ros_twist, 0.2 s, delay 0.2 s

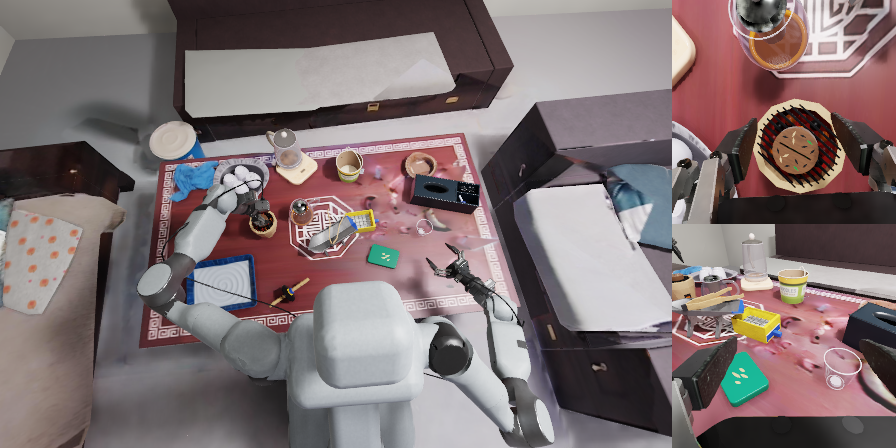R 339 -370 219, 82 51 -26, 53 -85 0, 100. L 559 295 160, 17 -31 -93, -98 -13 -14, 63. Camera 0 40 1411, 37 -2 -93, -7 -100 0

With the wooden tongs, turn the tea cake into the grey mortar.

right_twist: {linear: {x: 0.000, y: 0.000, z: 0.000}, angular: {x: 0.00, y: 0.00, z: 0.00}}
right_gripper: {position: 0.100}
left_twist: {linear: {x: -0.053, y: -0.224, z: -0.005}, angular: {x: -0.67, y: -0.55, z: 0.82}}
left_gripper: {position: 0.062}
